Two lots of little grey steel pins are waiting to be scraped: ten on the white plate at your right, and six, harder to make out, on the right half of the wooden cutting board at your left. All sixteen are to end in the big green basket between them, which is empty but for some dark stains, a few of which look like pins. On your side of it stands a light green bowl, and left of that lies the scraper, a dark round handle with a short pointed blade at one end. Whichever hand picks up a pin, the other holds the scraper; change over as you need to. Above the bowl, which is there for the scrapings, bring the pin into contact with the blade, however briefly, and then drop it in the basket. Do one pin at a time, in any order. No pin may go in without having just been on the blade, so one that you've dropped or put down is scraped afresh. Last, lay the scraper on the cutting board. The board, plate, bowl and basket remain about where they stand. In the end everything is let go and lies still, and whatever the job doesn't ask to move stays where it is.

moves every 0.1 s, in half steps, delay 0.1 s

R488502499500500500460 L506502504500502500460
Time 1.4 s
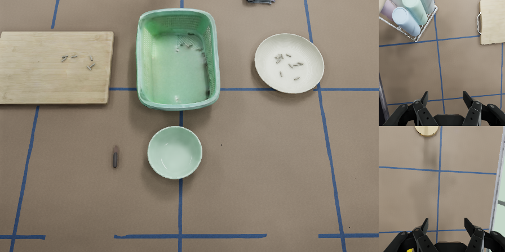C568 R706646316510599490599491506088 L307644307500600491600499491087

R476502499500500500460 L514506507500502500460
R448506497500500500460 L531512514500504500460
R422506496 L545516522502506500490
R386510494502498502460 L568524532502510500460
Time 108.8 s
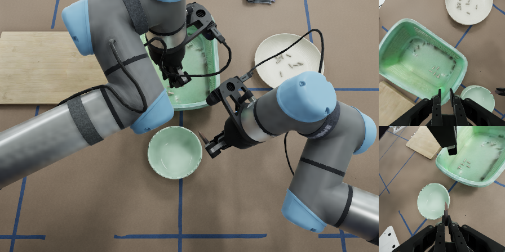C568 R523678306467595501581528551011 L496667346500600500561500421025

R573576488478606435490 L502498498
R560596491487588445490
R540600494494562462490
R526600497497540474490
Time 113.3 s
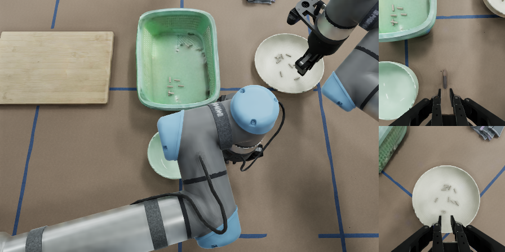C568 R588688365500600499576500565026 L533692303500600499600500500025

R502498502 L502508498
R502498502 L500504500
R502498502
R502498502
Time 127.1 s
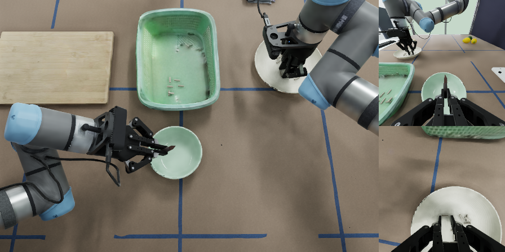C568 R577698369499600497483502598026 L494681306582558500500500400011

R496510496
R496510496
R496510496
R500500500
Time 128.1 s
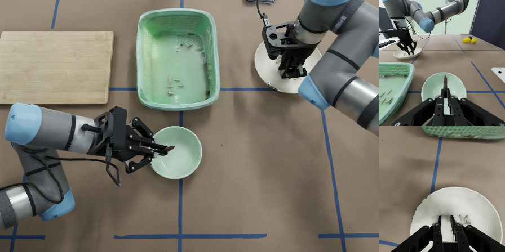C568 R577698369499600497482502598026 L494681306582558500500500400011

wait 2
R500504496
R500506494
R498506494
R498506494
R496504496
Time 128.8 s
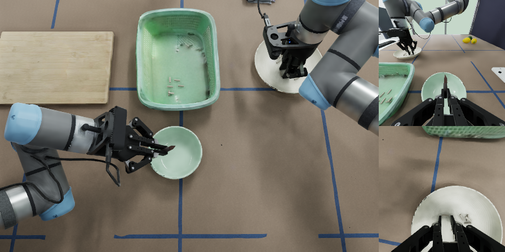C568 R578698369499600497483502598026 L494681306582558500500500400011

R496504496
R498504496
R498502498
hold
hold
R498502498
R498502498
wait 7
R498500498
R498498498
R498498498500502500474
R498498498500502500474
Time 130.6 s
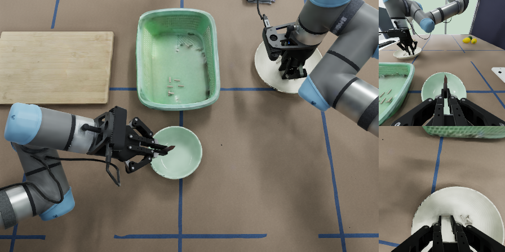C568 R577699369499600497482502598026 L494681306582558500500500400011

R500498500500502500474
hold
R500498500500500500484
R500498500500500500484
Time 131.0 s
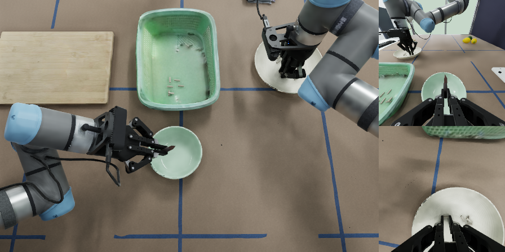C568 R577698368499600497483502599016 L494681306582558500500500400011

R500488500500500500484
R500478498
R489454483500502502490
R478432469500504506490
R457406440501506512490
R437388415501510518490
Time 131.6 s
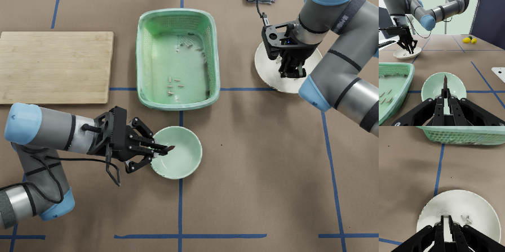C568 R575694366498600497483502599016 L494681306582558500500500400011

R414380387501512524490
R396380366500514528490
R376398351500514532490
R363414345498514536490
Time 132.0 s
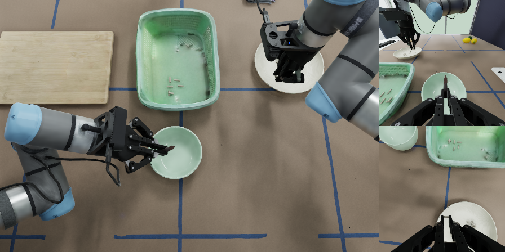C568 R564679352487599498489500599016 L494681306582558500500500400011

R347442344498512540490
R333464347498512544490
R323484348499512548490
R317496348497510550490
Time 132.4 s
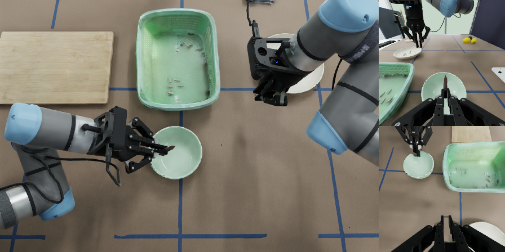C568 R545673334471596499494499600016 L494681306582558500500500400011

R318502352497510550490
R318506356497510548490
R327510373496508540490
R338514389496506534490
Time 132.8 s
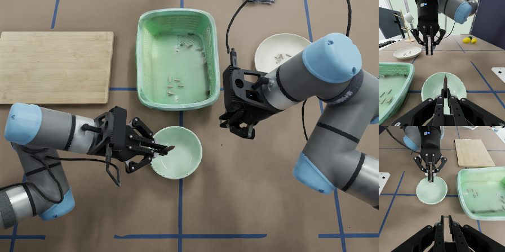C568 R523674316452588500498499600016 L494681306582558500500500400011

R361514416497504524490
R380514439499504516490
R412510461499502510490
R435508478
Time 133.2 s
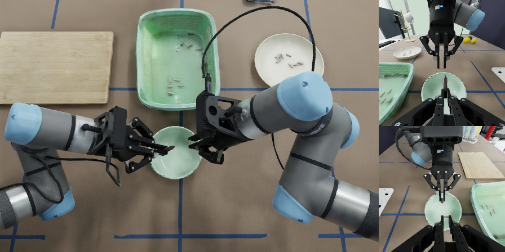C568 R509675307444583500500500600016 L494681306582558500500500400011

R457504488
R472502496
R482500499
R490500501
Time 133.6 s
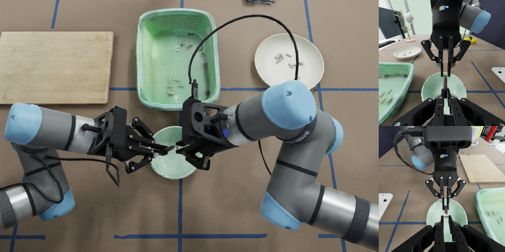C568 R502676305443582500500500600016 L494681306582558500500500400011

R494500502
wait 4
R504496504
R508496506
R517488525502500498490
R525482545502500496490
R531472584502500492490
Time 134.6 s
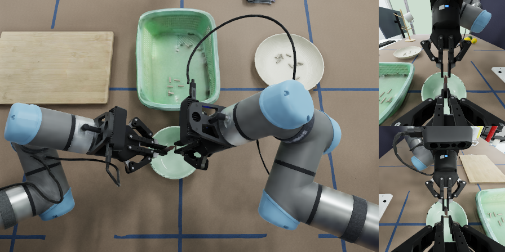C568 R502675306443582500500500600016 L494681306582558500500500400011

R533464618501500488490
R528458653501500484490
R524458679499500480490
R521472691499500476490
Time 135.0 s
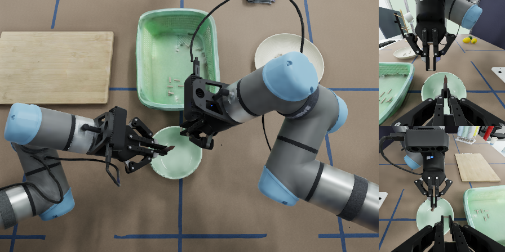C568 R505672318446584500500500600016 L494681306582558500500500400011

R519486695499500474490
R517512693500502470490
R516534687500502468490
R514554683500502466490
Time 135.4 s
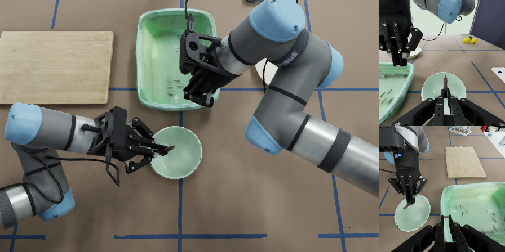C568 R507671340456590500500500600016 L494681306582558500500500400011

R514566680500500464490
R513568666500500466490
R512566652500500468490
R513552623501500474490
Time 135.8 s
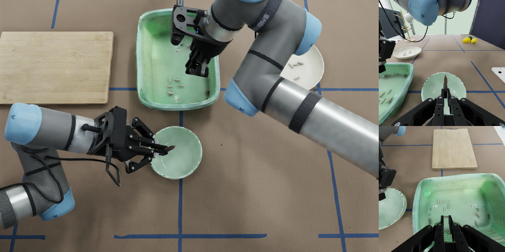C568 R508680363471596500500500600016 L494681306582558500500500400011

R511540598501500480490
R510524566499500488490
R506512542500500492490
R505504524
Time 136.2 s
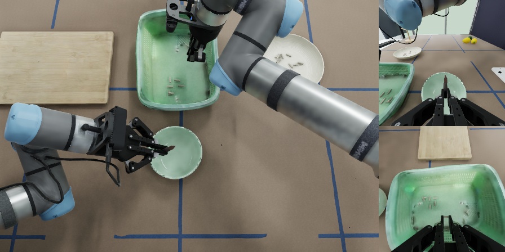C568 R509685373478598500500500600016 L494681306582558500500500400011

R503500514
R503498510
R502496508
R502496506
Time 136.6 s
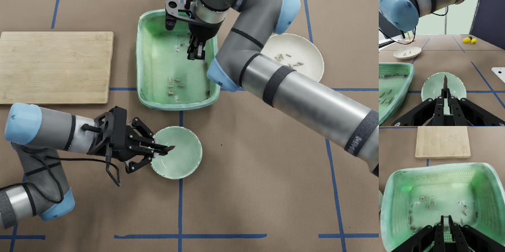C568 R509685375479598500500500600016 L494681306582558500500500400011

R502496506
R504496506
R504496506
R504496506
R504496506
R504496506
R502496506
R502498504
hold
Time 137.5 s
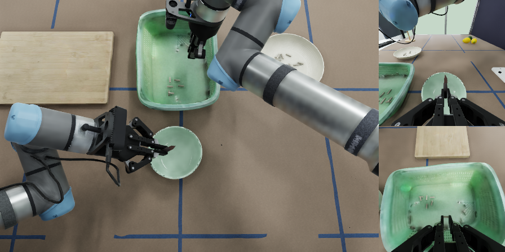C568 R510685375479598500500500600016 L494681306582558500500500400011

hold
hold
hold
R498498500500500500514
R498498500500500500510
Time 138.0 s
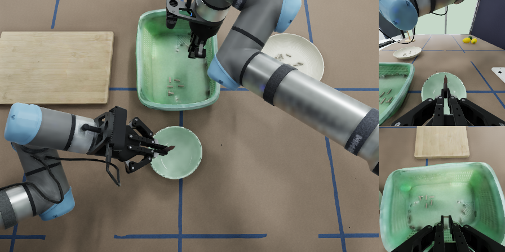C568 R510685376479598500500500600016 L494681306582558500500500400011

R506488500500502500510
R514476501500504498510
R534448502500506496508
R554426503498510494500
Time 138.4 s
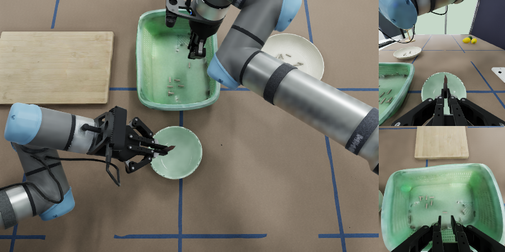C568 R511683376480598500501500600026 L494681306582558500500500400011

R586412505497516490500
R611404508495522488500
R645420510495528484500
R669440511495532482500
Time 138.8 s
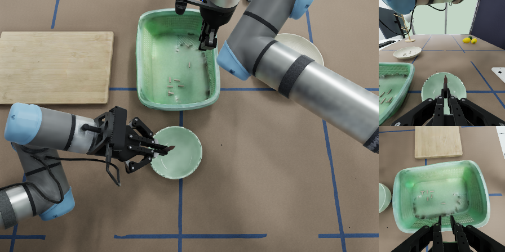C568 R521672377484599500508501600026 L494681306582558500500500400011

R691466513495536478500
R705486515495540476500
R709508514497542478491
R711526516499542478491
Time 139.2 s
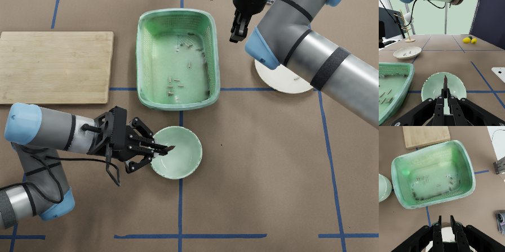C568 R543668379492600500523502597026 L494681306582558500500500400011

R703552515501540482491
R697574515503538486490
R679598512503534490500
R663614513506532494500
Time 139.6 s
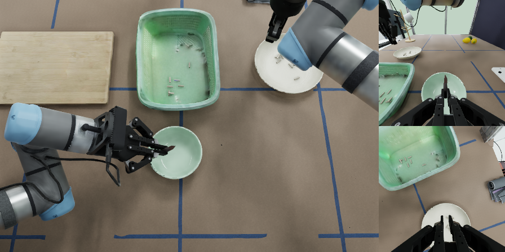C568 R567675381500600501539499592017 L494681306582558500500500400011

R637616508504526496500
R611612508504522498500
R576592504502516498500
R550572501502510498500
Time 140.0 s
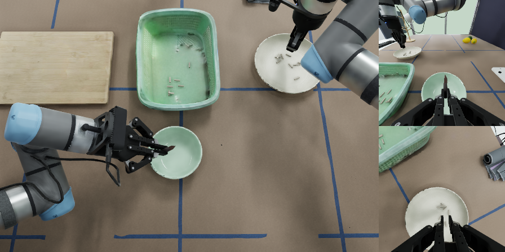C568 R583688382501600503548497587016 L494681306582558500500500400011

R528550498
R514532495
R506520496
R504512496
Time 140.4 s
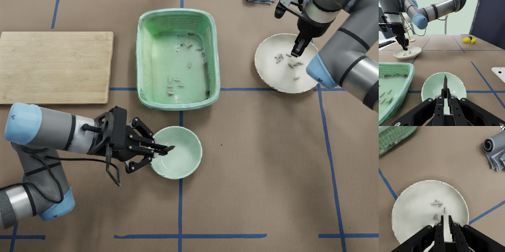C568 R586693383502600503550496586016 L494681306582558500500500400011

R502508496
R500506496
R500506496
R500504496
R500504496
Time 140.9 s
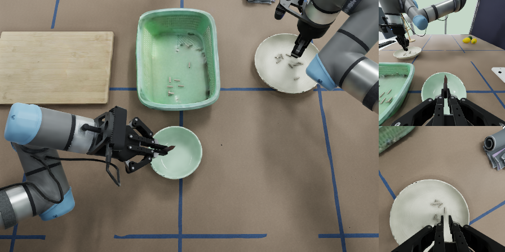C568 R586694383502600503550496586016 L494681306582558500500500400011

R500502496
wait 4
R498504500
R498506502
R496512504
R494516506
R490520507
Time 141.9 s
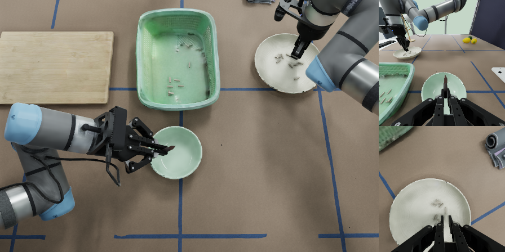C568 R586695382502600503550496586016 L494681306582558500500500400011

R490522507
R492520506
R492516504
R494512504
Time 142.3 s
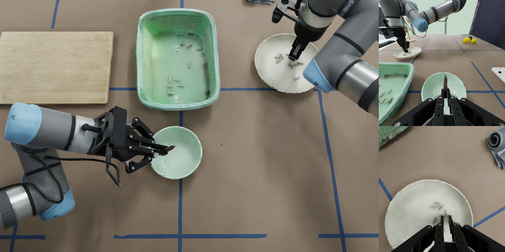C568 R585697383502600503550496586016 L494681306582558500500500400011

R496508502
R496504502500498502484
R498502502500498502484
R498500502500500502484
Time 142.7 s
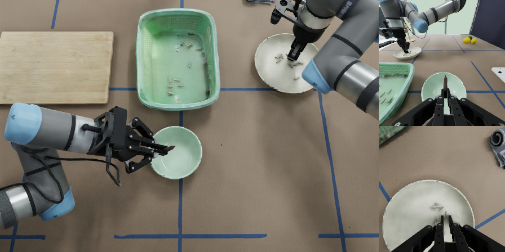C568 R585698383502600503550496586016 L494681306582558500500500400011

hold
R498498502500500500495
hold
hold
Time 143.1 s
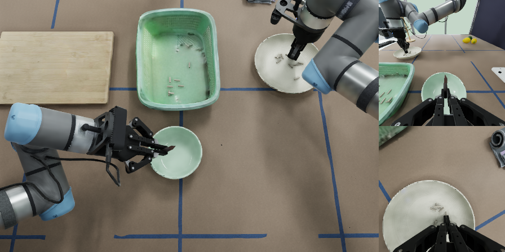C568 R585699383502600503550496586004 L494681306582558500500500400011

R498488500
R498478500
R487454485500496504497
R478434467498492506497
R460412434499484512497
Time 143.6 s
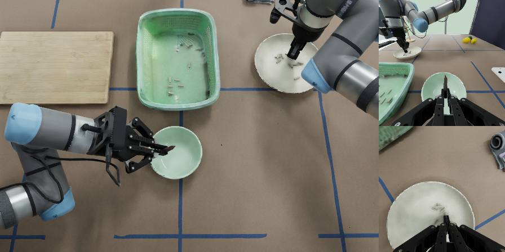C568 R583695382501600503549497587004 L494681306582558500500500400011

R441398405499476516497
R421390376501470520497
R406388353501464524497
R389402338502462528497
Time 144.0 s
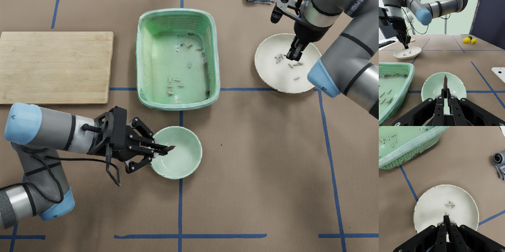C568 R577685373495600503542499591004 L494681306582558500500500400011

R378412330502462532497
R364436329504464536497
R352456330504466538497
R340478333506470542497
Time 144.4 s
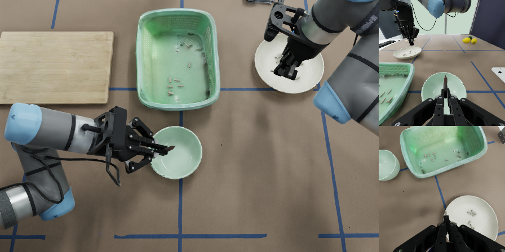C568 R563675353483598502527503596004 L494681306582558500500500400011

R333492333506472544497
R327502335507472546497
R325508335509474546497
R325512339508474544497
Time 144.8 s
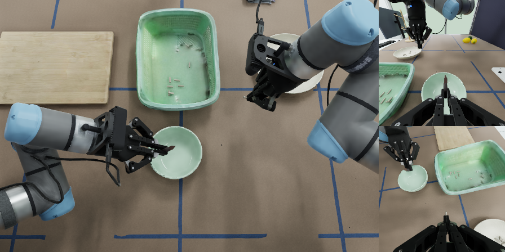C568 R540673331463593501513504599004 L494681306582558500500500400011

R327512345508476544497
R336514363508480538497
R345516380506484532497
R367516409505490522497
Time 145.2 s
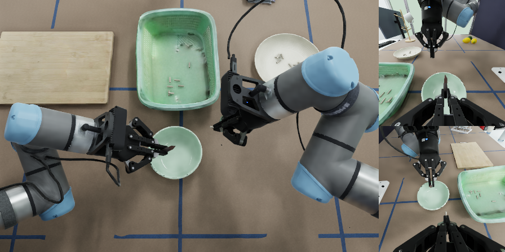C568 R520675313448585500503501600004 L494681306582558500500500400011

R386516434503494514497
R414512459502496508497
R437508475
R457506486
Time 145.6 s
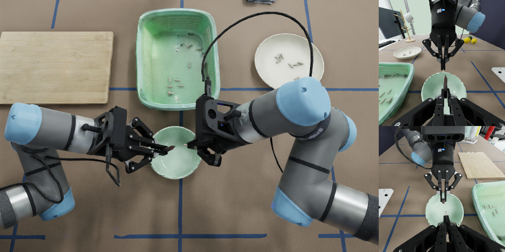C568 R508676306443582500501500600004 L494681306582558500500500400011

R472504494
R484502497
R490502499
R496500500
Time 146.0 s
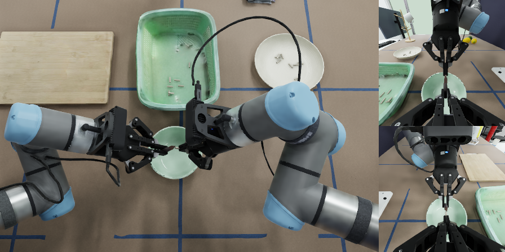C568 R504677305443582500500500600004 L494681306582558500500500400011

hold
R496500500
R496498500
R496498500
R496498500
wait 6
R502498504
R506496506
R513488525
R521480545500500498497
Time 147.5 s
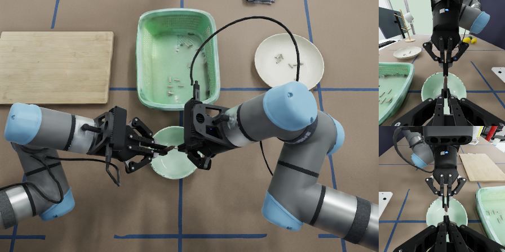C568 R504677305443582500500500600004 L494681306582558500500500400011

R525468585500500492497
R525460619499500488497
R518456651499500484497
R514452678501500480497
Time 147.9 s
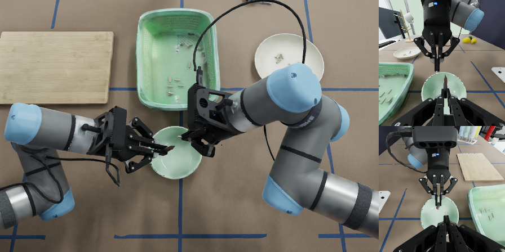C568 R506674313445584500500500600004 L494681306582558500500500400011

R507468690501500476497
R503482694501500474497
R497510690500500472497
R494532687500500468497
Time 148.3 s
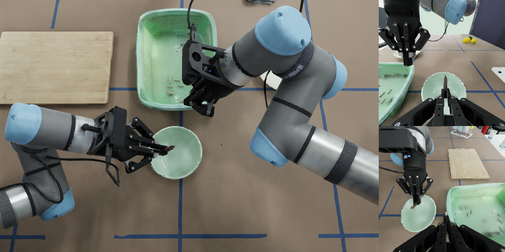C568 R507670337455589500500500600004 L494681306582558500500500400011

R490554681500502466497
R488566679500502466497
R489568665500502468497
R490566653500500470497
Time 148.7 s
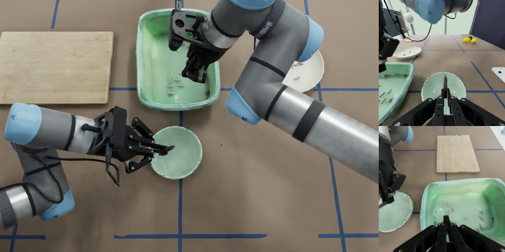C568 R505677359467594500500500600004 L494681306582558500500500400011

R493554623499500474497
R495542596499500480497
R498526564499500486497
R498514540500500492497
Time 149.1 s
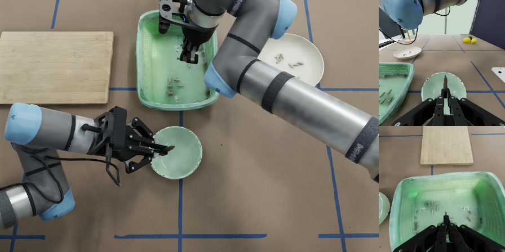C568 R504684372477597499500501600004 L494681306582558500500500400011

R499504524
R501500514
R501498510
R500496506
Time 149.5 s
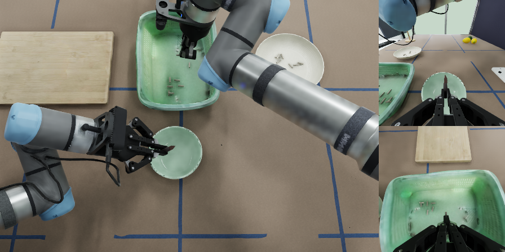C568 R504685375479598499500501600004 L494681306582558500500500400011

R500496506
R500496506
R502496506
R502496506
R502496506
R502496504
R502496504
R500498504
R500498504
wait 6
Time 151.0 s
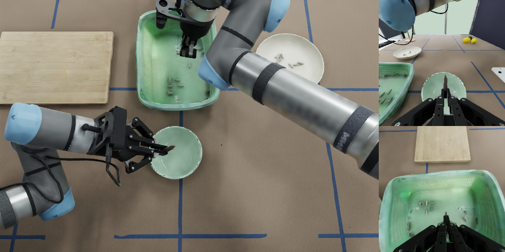C568 R504685375479598499500501600004 L494681306582558500500500400011

hold
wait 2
R500500498500500500523
R500500498500500500523
R508488500500500500523
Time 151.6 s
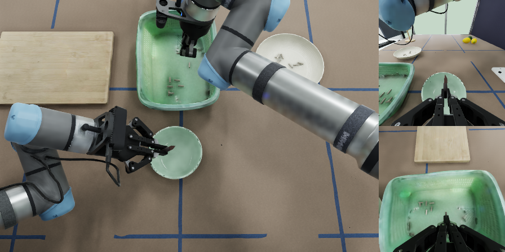C568 R504685376479598500500501600004 L494681306582558500500500400011

R516476499502498498523
R538450502502496496513
R556426505502496494500
R587412509501492490500
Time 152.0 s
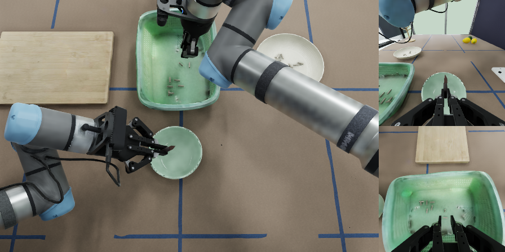C568 R506681376480598500499500600027 L494681306582558500500500400011

R613404512501490488500
R645422514501486484500
R671442517501484480500
R693468517501482478500
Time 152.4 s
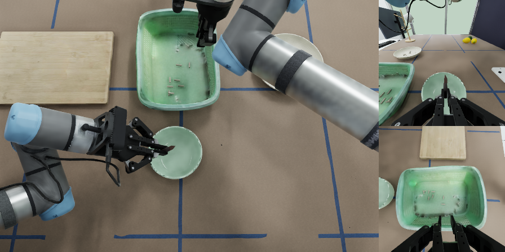C568 R520670378485599500494499600027 L494681306582558500500500400011

R707486519501480476500
R711510520503480478500
R713526520503480480500
R705554521503482484500
